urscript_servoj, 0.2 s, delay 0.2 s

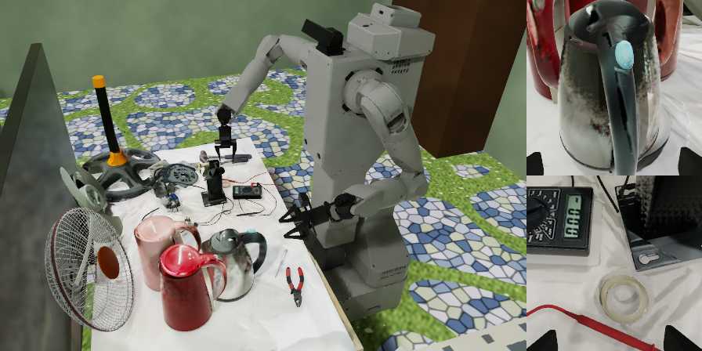R joints -52 -85 89 109 -42 -2 37, 415 -311 113, 17 68 -71, 97 -25 -1, 55. L joints -33 -2 27 -136 4 30 34, 388 337 228, 94 -16 -30, -16 -99 2, 69. Camera 793 1271 1131, -27 -78 -56, -94 33 0
servoj([-0.9056, -1.4822, 1.5572, 1.9068, -0.7323, -0.0351, 0.6404]) # right
rq_move(98) # right
servoj([-0.5730, -0.0331, 0.4692, -2.3784, 0.0709, 0.5305, 0.5916]) # left
rq_move(58) # left

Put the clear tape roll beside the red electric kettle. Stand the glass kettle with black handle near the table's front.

servoj([-0.9040, -1.4377, 1.5631, 1.8441, -0.7297, -0.0172, 0.6473]) # right
rq_move(75) # right
servoj([-0.5663, -0.0098, 0.3829, -2.3823, 0.0705, 0.5603, 0.4430]) # left
rq_move(57) # left
